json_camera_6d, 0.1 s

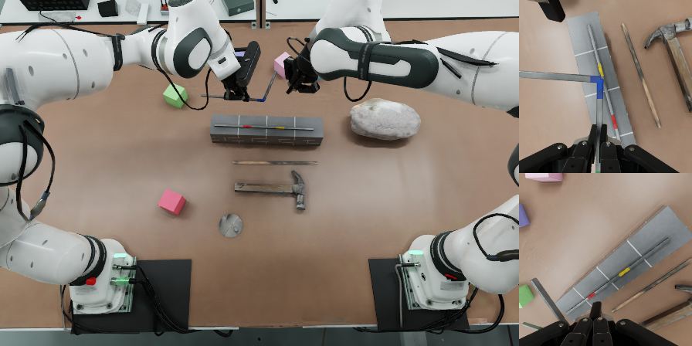R 93 -250 924, -34 34 88, 68 73 -2, 0. L -44 -235 953, 34 40 85, -33 90 -29, 7. Camera 1037, -1 -35 -94
{"right": {"position": [0.093, -0.250, 0.924], "rotation": [0.647, -0.592, 0.481, 0.683, 0.731, -0.019], "gripper": 0.000}, "left": {"position": [-0.044, -0.235, 0.953], "rotation": [0.882, 0.183, -0.435, -0.331, 0.897, -0.292], "gripper": 0.007}}

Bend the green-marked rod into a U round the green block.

{"right": {"position": [0.094, -0.243, 0.920], "rotation": [0.648, -0.599, 0.471, 0.682, 0.732, -0.007], "gripper": 0.000}, "left": {"position": [-0.043, -0.234, 0.952], "rotation": [0.940, -0.101, -0.327, -0.047, 0.909, -0.414], "gripper": 0.000}}
